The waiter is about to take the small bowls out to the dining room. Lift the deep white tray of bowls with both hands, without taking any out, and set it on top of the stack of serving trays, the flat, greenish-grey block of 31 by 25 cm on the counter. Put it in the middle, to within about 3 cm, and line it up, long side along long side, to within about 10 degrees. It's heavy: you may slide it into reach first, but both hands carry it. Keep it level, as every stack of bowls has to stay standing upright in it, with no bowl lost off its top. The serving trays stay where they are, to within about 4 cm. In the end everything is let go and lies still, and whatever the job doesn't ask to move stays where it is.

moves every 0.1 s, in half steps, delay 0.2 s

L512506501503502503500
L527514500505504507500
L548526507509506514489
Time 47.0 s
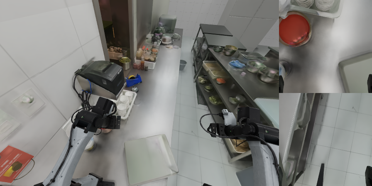C545 R608645327502591542600501492098 L458643341506588546600497493098

L560530518516504518489
L558528525520502519493
L552532544524498522490
L548534558526498522490
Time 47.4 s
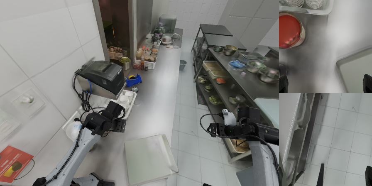C545 R608645327502591542600501492098 L469649340504588548599504484087

L551536567527500525495
L547536574528500523491
L543532581528502523491
L538530584528504523495
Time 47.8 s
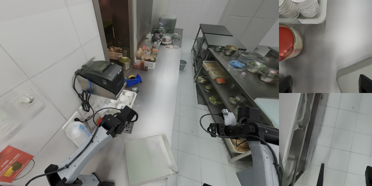C545 R608645327502591542600501492098 L479656346496584554597517481074

L536530588527506525491
L536530588527508525491
L533530589527510525495
L528528592525510524492
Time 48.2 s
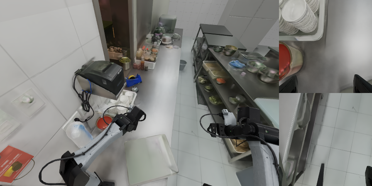C545 R608645327502591542600501492098 L486664357489578562594529480061

L524528594525510524492
L522526595525510524495
L515526598525510524491
L508526600525508524492
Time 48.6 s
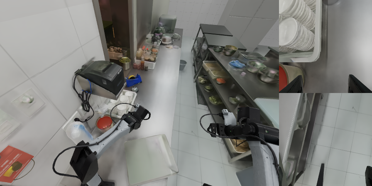C545 R608645327502591542600501492098 L493671368487571569588540476053

L504528601525508524495
L502528601525508526500
L502526601523508526500
L500524600523508526500
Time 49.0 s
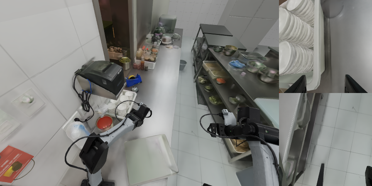C545 R608645327502591542600501492098 L495678381484564576582551475044

L499520602522506519500
L499508604524504514500
L499500602523502509500
L498490580520502504500
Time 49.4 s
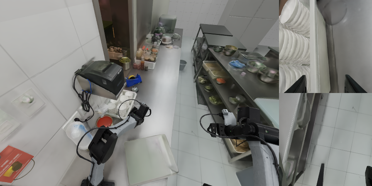C545 R608645327502591542600501492098 L496687394481558579574561473044

L497492567516500504500
L497496557512500501500
L498500555508500500500
L495504548506500499500
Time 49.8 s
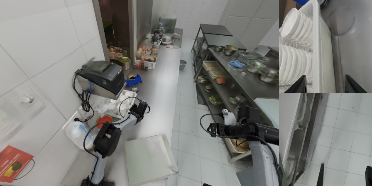C545 R608645327502591542600501492098 L496689403480553582572565476044

L497506542
L498504536507500497500
L500502535507500497500
L499502533505500497500
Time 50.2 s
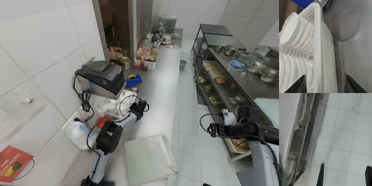C545 R608645327502591542600501492098 L495691408480553583572565476044

L498500534505500497500
L499500533
L498500526
L500500520
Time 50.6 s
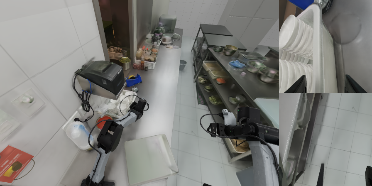C545 R608645327502591542600501492098 L495692410480552583572565476044

L498500516
L498498516
L499498514
L498496508
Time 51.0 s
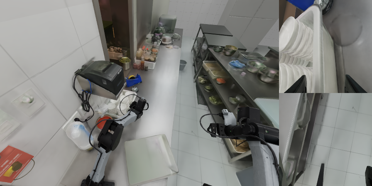C545 R608645327502591542600501492098 L495692412480552583572565476044

L501496504
hold
hold
hold
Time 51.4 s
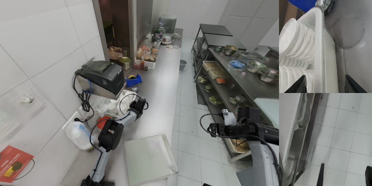C545 R608645327502591542600501492098 L494692413480551584572565477044

hold
L497500505
L493500513
L488504524
L482512533
L481520537
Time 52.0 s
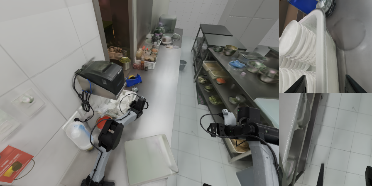C545 R608645327502591542600501492098 L494691415481551584573565478044

L483526537
L490526535
L493526533
L497520524
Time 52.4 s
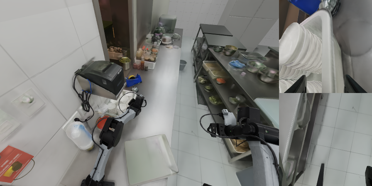C545 R608645327502591542600501492098 L491694421480550584573565479044

L496516518
L496510507
L500506502
L498506498498500502460
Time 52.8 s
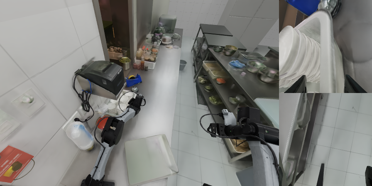C545 R608645327502591542600501492098 L491696425480550584573565478044

L498508498498500502460
L498508498498500502477
L492502500500498502486
L492502498500498502486
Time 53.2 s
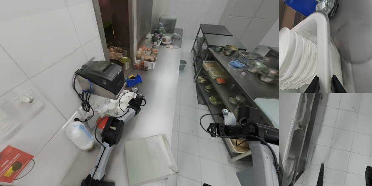C545 R608645327502591542600501492098 L492697425482551584573564477015

L492502498500498502486
L498502500
L502502498500500500490
L517502496500504500490
L530502494498508498490
L551502493499514494490
L574500490500520492490
L589500489500524490490
L610498486501530488490
L632500480499534485490
L651500475499538485490
L645500473499538485490
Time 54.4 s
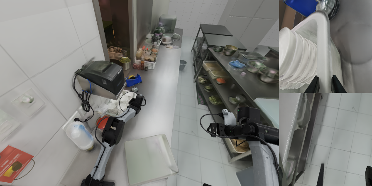C545 R608645327502591542600501492098 L492697425481550584573565478015

L658500464497542485490
L643500467497540485490
L650500464495540485490
L657502457495542485490
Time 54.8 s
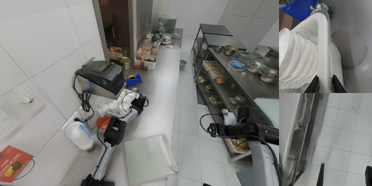C545 R608645327502591542600501492098 L499697424484550585571565475015

L646502461495540485490
L654502455495542485490
L641502458495540485490
L648502453495542485490
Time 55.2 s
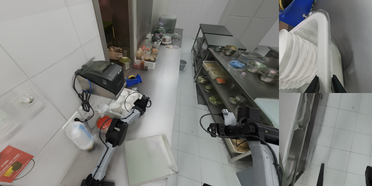C545 R608645327502591542600501492098 L506697423488550586570565471015

L657504447495544485490
L646502451495540485490
L656504445495542485490
L643504448495540485490
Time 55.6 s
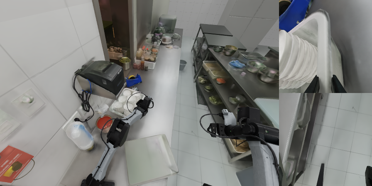C545 R608645327502591542600501492098 L512697421492550586568566468015

L648504443493540484490
L653504438493540484490
L642504442493538484490
L650506433493540486490
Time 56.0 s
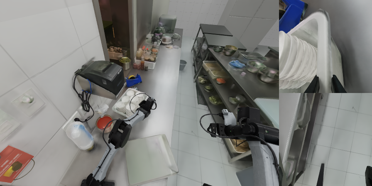C545 R608645327502591542600501492098 L519696418496550586567566465015

L636506441493538484490
L637506437493538486490
L638506435493538486490
L636506432493536486490
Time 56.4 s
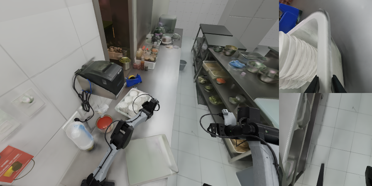C545 R608645327502591542600501492098 L525696415500550586565566462015

L629508437493536486490
L625508436493536486490
L621508437493534484490
L618508439491534484490
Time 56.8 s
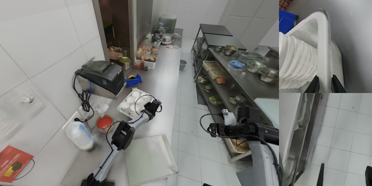C545 R608645327502591542600501492098 L530696413503550586563566460015

L616508438491532486490
L619508437491534486490
L614508438491532486490
L615508436491534486490
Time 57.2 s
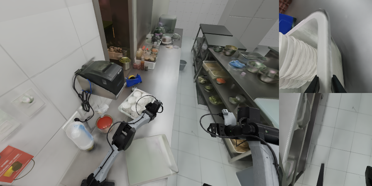C545 R608645327502591542600501492098 L532696412504551586563566459015

L615508436493534486490
L610508439493532486490
L605508442493532484490
L603508443493530486490
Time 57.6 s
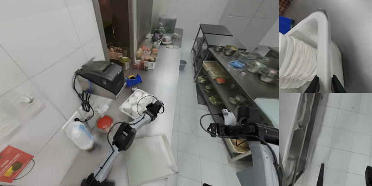C545 R608645327502591542600501492098 L534696410505551586562566458015

L603508443491530484490
L601508445493530484490
L601508445493530484490
L598508446493530486490
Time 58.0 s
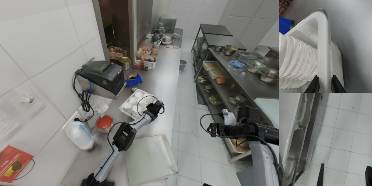C545 R608645327502591542600501492098 L535696410505551586562566457015

L589508452491528486490
L577508458491524486490
L570508462491522486490
L565508465493522486490
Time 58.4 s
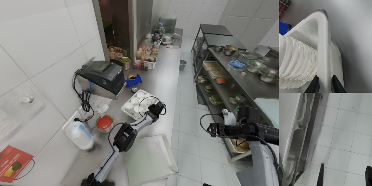C545 R608645327502591542600501492098 L539696408508551586561566455015

L560508470493520486490
L551510475492518488490
L541508481492516488490
L539508482492514488490
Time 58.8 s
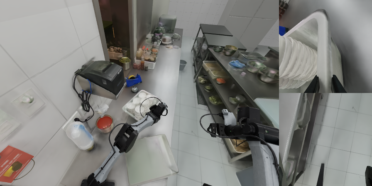C545 R608645327502591542600501492098 L542696405511551585560565453015

L536508484492514488490
L536508484492514488490
L539508480492516488490
L545508475492518488490
L557508466492522488490
L568508454492528488490
L582508438492534490490
L590508426494538490490
L591508414492542492490
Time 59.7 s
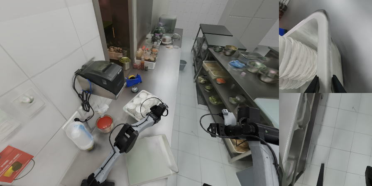C545 R608645327502591542600501492098 L545696404514550585559565452015

L591508406491542494490
L585508404489542493490
L578508407489540495490
L570508407488540497490
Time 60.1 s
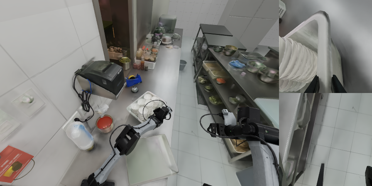C545 R608645327502591542600501492098 L554696395525549584554565446015

L561508409490538498490
L558508406490538500490
L556508404489538502490
L544508422489532502490
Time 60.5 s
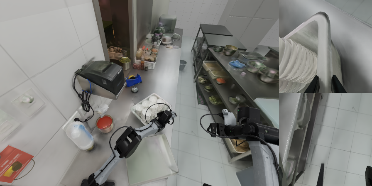C545 R608645327502591542600501492098 L561696386536548580548564440015

L542508423489532502490
L535508426489530502490
L530508429491528504490
L526508438491526504490
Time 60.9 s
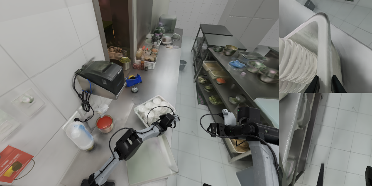C545 R608645327502591542600501492098 L565696379543548577543564436015

L524508438491524504490
L522508439491524504490
L521508441491524504490
L521508441490522506490
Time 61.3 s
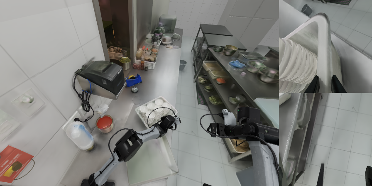C545 R608645327502591542600501492098 L567696375547547575540564434015

L519508443490522506490
L519508443490522506490
L518508440490522506490
L514508446490520506490
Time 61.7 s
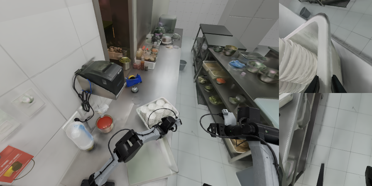C545 R608645327502591542600501492098 L569696372549547573538564433015

L513508452490518506490
L510508457490516506490
L507508461490516506490
L507508461490516506490
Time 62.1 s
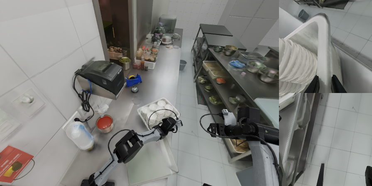C545 R608645327502591542600501492098 L570696371550547572537564433015

L507508461490516506490
L507508461490516506490
L507508461490516506490
L503508451490520506490
L501508443490522506490
L498508436490526506490
L496506438490526506490
L494508445490522506490
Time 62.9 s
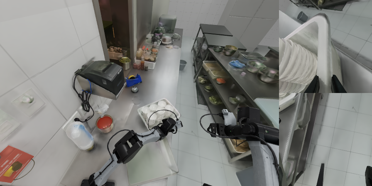C545 R608645327502591542600501492098 L570696368554547570534564431015

L493506451490520506490
L493508459490516508490
L493508466490514508490
L483498492495504505490
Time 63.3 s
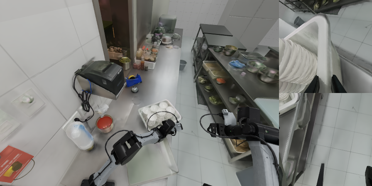C545 R608645327502591542600501492098 L569696364557547567530564429015

L476490517500496500490
L479490512
L484490509
L484490509500498502530
L484490509500498500530
L481490510500496502524
L467490527503490503500
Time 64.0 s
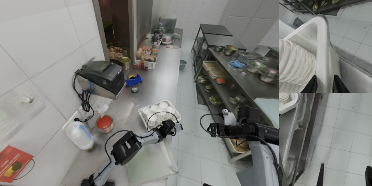C545 R608645327502591542600501492098 L571696361560547564528562427042

L461490536503486505500
L461490536503486505500
L464490533503488505500
L459480519503488505500
L453470508503490503500
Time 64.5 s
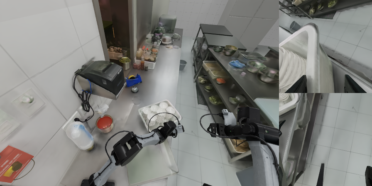C545 R608645327502591542600501492098 L572696360561548563528562427043

L448450486497484497500
L447426472490480488500
R499504506500500502500 L440424466482470482500
R495508513501498504500 L436428467474464478500
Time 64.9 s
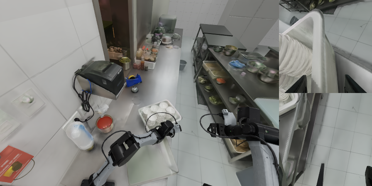C545 R608645327502591542600501492098 L564694360557550565531560426043

R489520530502496509494 L434440467470462477500
R483530549503494515494 L430456464466460478500
R476538568504492519490 L424468464464460480500
R473540582505490524493 L421472468464460480500
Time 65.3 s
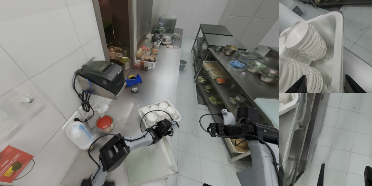C545 R608647330500591542600503493093 L555681356553552568550546426043

R480526563506494518500 L442484477474470488500
R477524565508494518494 L438484482474468488500
R474526568510492519494 L434488485472466486500
R477520556509494516500 L441492489477472491500
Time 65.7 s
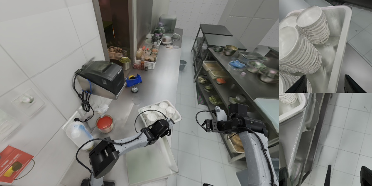C545 R606654339491591541599512496084 L546676353548557567564529429043

R477530565506494520495 L435486489476470486500
R474532570506492520495 L427482496475466484500
R477522556506494518500 L439490497478472489500
R476528562506492518494 L437490498476472488500
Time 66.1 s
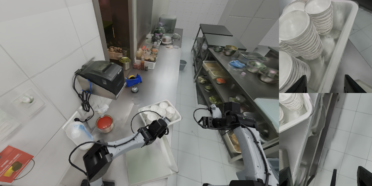C545 R603658348483589543598519500077 L538674352544562565575515435043

R475530566506492520494 L435494496472470486500
R477522556506494518500 L446498496478476489500
R474528562506494520494 L439496497474474486500
R472524568508492520494 L437498496473472484500
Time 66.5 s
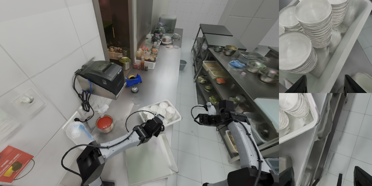C545 R601665356475587542597526503071 L529672353540566564584502445043

R475518556507494516500 L448502496476478488500
R475524564506492518494 L445502498474474488500
R474518572510492521494 L445506500471474485500
R478506561511494517500 L455504498476478488500
